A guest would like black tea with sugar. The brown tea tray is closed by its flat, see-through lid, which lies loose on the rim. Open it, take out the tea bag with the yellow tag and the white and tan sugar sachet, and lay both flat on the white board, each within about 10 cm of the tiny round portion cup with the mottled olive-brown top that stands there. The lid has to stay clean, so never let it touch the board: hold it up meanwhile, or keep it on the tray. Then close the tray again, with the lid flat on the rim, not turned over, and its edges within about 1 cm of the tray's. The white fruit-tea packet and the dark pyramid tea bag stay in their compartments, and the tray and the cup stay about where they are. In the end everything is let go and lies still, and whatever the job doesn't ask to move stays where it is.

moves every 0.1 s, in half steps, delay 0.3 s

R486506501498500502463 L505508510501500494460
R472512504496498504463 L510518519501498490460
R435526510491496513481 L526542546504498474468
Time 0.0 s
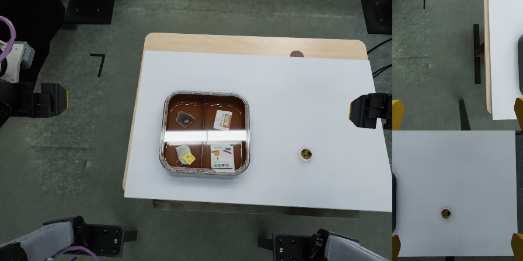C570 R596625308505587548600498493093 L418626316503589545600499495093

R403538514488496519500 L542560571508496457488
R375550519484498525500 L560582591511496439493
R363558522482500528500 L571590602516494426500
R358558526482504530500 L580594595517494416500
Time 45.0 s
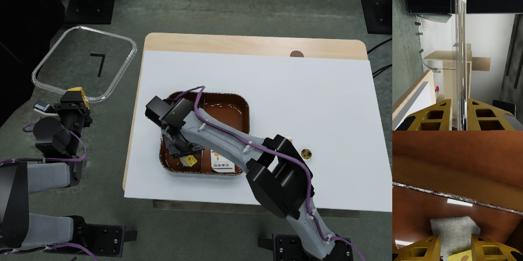C570 R494696307502600498598498522022 L419668344500513599498401513008

R490506499498536498500
R492506497500532498500
R492506497500526498500
R494506495500518500500
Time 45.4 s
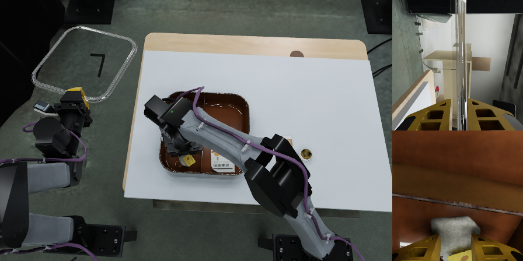C570 R493696307503600498599498512022 L419668344500513599498401513008

R496506494500512500500
R495500492500506500500
R495492492500504502500
R497482492504502504500
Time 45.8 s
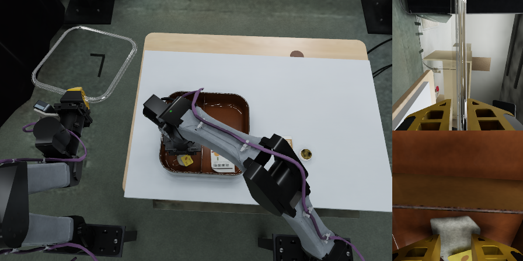C570 R492696307503600497600497502022 L419668344500513599498401513008

R497470490508502505500
R497464490513500507500
R497458488517498509500
R497460490515498507531
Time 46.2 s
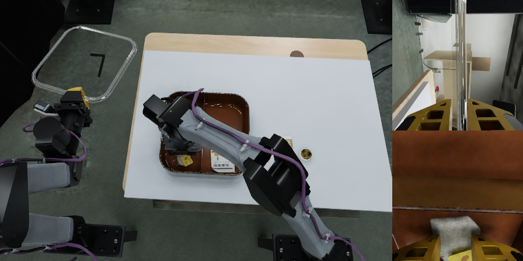C570 R492696307503600497600497501022 L419668344500513599498401513008

R495460492512500505531
R499460494510500503516
R504456498508502503500
R504456500508502503500
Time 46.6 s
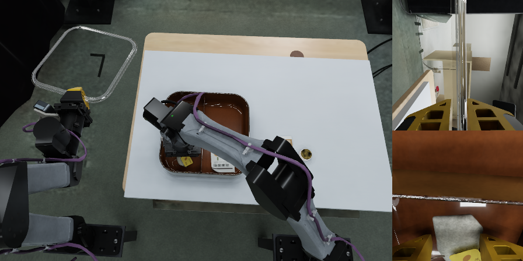C570 R492697307500600501600500502044 L419668344500513599498401513008

R504456500508502503500
R504456500508502503500
R502460500508502503500
R502470502506502503500
R504486500
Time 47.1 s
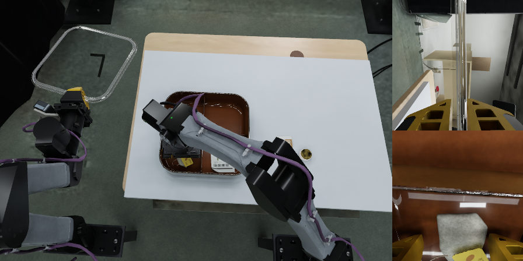C570 R491696306500600502600500502052 L419668344500513599498401513008

R504500500
R504506500
R502506500
R502506500
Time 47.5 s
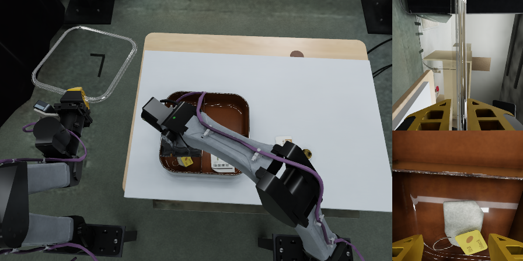C570 R491691306498600506600502501052 L419668344500513599498401513008

R502506498
R502506500
R502504500
R502504500
R502504500
R502504500
R504508502496502496500
R504510502496504494500
R504516504493508493500
R503522506491510491500
R501528508491508493500
R504532504491506493500
R506532501491504493500
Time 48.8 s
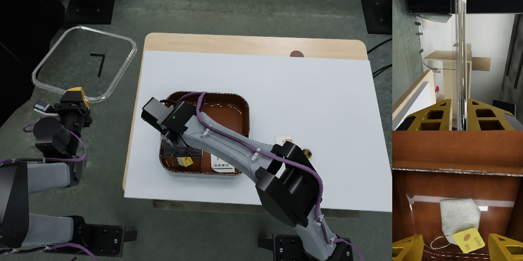C570 R492691306499600505600501500052 L419668344500513599498401513008

R502530504493504493500
R500532504494502495500
R500532504494502495500
R502530504494502495500
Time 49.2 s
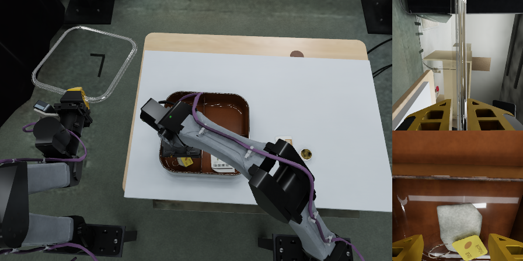C570 R492694306502600502600498498052 L419668344500513599498401513008

R500528504494502495500
R500522504496502496500
R501516506
R500514504
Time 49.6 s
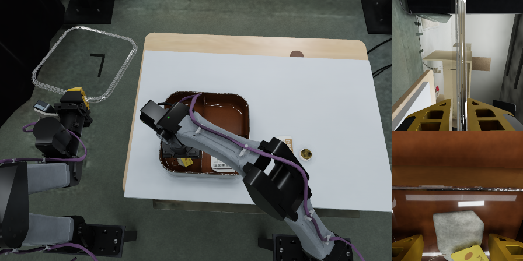C570 R492697306504600501600496498052 L419668344500513599498401513008

R500514504
R500512504
R500514504
R502514504
R502512502
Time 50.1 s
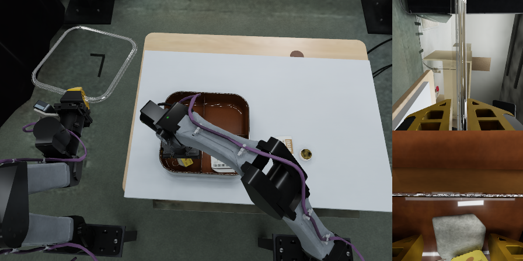C570 R492697306505600500600495498052 L419668344500513599498401513008

R502512502
R502512502
R502512502
R502512502
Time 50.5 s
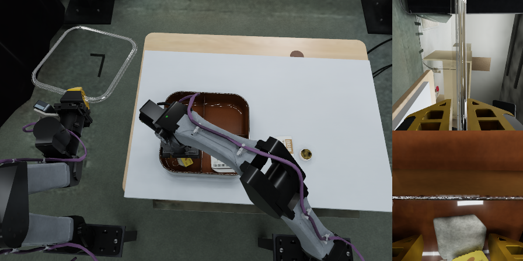C570 R492697306505600500600495498052 L419668344500513599498401513008

R502512502
R502512502
R502512502
R502512502
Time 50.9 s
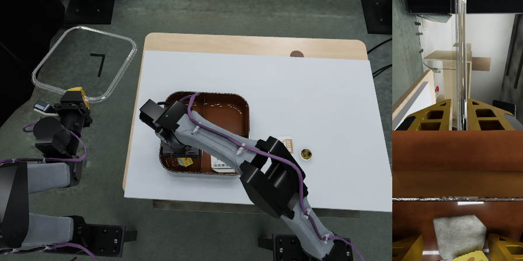C570 R492697306505600499600495498052 L419668344500513599498401513008

R502512502
R502510502
R502512502
R502514502
R502514502500500498481
R502514502500500498481
R508514501500500496489
R510514499499500494492
R510514499499500494493
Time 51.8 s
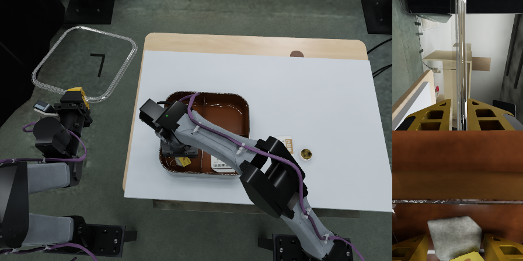C570 R491698306504600499600496498043 L419668344500513599498401513008

R510514499499500494493
R510514499
R510512501
R510514499
R510512499
R510514499
R510514499
R510514499
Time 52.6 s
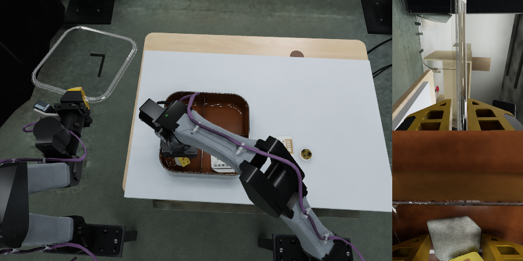C570 R491698306503600499600497498041 L419668344500513599498401513008

R510514499
R510514499
R510514499
R510514499
R510514499
R510514499
R510504501502500496490
R510496501
R510476501504500502490
R510456501508500505490
R510424501513500511504
R508392501517500517500
R504366504522500522490
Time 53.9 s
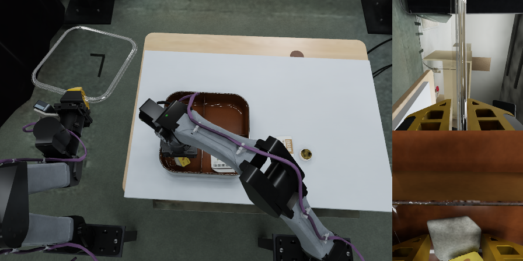C570 R491698306503600499600497498040 L419668344500513599498401513008

R497346506524500526490
R494360504524500524490
R498386502520500518504
R502418500515500513500
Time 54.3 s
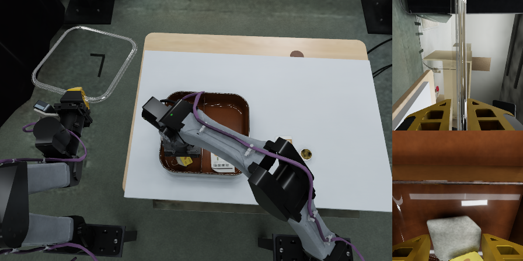C570 R492689306498600503600502497040 L419668344500513599498401513008

R504432498511498509490
R504436498511498509490
R504436498511498509490
R504436498511498509504
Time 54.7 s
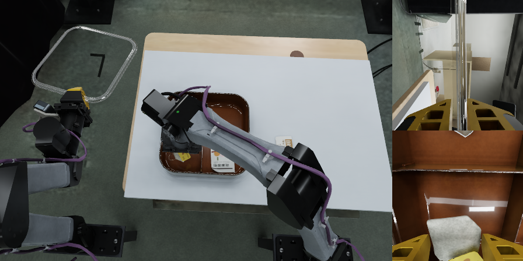C570 R491683307494600506600506496040 L419668344500513599498401513008

R504436498511498509500
R504440496511498509490
R504450496509498507490
R504468496504498504490
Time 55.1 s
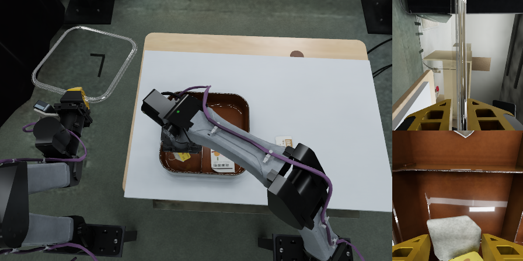C570 R491682307493600507600507496040 L419668344500513599498401513008

R500488496502498500504
R500502496
R498504498500498500490
R496504500
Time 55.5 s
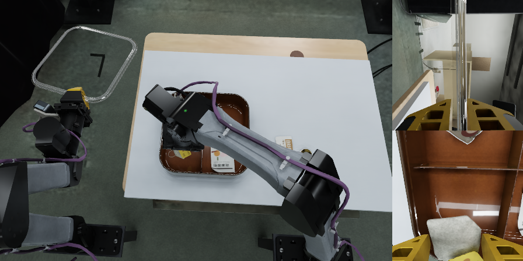C570 R492675307490599511599511497040 L419668344500513599498401513008

R496502500
R496502500500500500504
R496502500
R498502500500500500490
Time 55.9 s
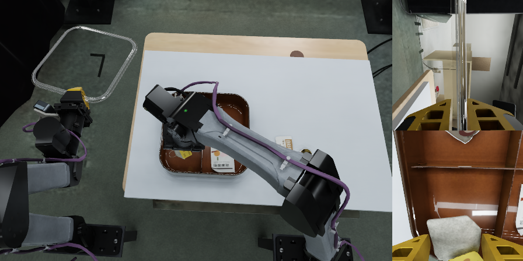C570 R492675307490599511599510497040 L419668344500513599498401513008

hold
R498502502500500500504
hold
R512502499500500500490 L510500495500506500493
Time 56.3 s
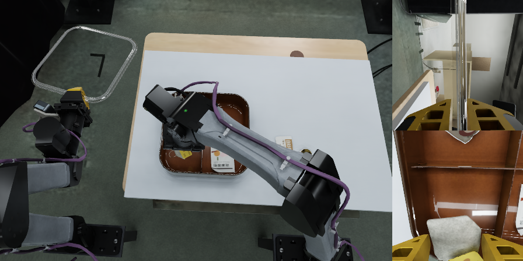C570 R492675307490599511599510497040 L419668344500513599498401513008

R524502498 L517500490500512500493
R561502491500504498490 L534500481500524500493
R588490490504506502504 L550502472500534502493
R616476494508510503500 L574500455502552502493
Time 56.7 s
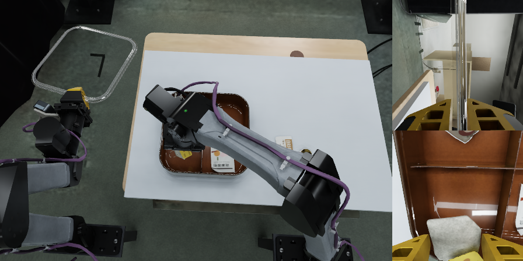C570 R493676306491599510600509497040 L419668344501513599498401513008

R628472499510510505490 L592494448504564502493
R634478496510508503490 L607490439506576501493
R636488494510508501490 L613488434508580501493
R638494492510506499504 L616490430508584501493
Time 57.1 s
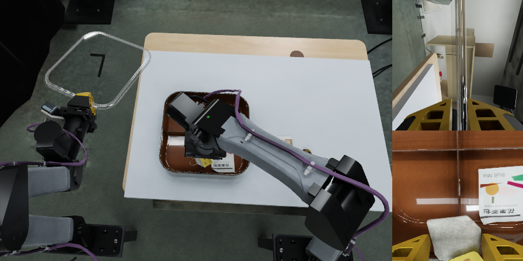C570 R509677301496600508600504492040 L426671340517516597499401516008

R638496492510506499500 L618494426506586501493
R636508492510504499490 L620494421506588501493
R632520491508502497490 L619498417504588502493
R624542491508500497490 L619502417502588502493
